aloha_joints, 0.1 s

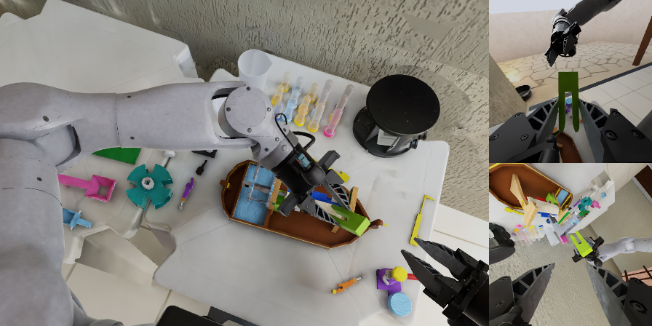R joints 9 30 -34 -123 -102 -16 -51, 272 -217 344, 44 85 -29, -68 52 51, 49. L joints 20 -49 1 -100 -49 -2 -48, 297 -99 306, -30 -86 -41, -91 38 -13, 30. Camera 100 12 897, 37 13 -92, 34 -94 0
[0.355, -0.852, 0.015, -1.738, -0.853, -0.028, -0.839, 0.36, 0.149, 0.525, -0.589, -2.154, -1.787, -0.282, -0.888, 0.59]

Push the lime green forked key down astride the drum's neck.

[0.355, -0.853, 0.015, -1.739, -0.853, -0.028, -0.839, 0.00, 0.157, 0.535, -0.632, -2.158, -1.891, -0.122, -0.934, 0.58]
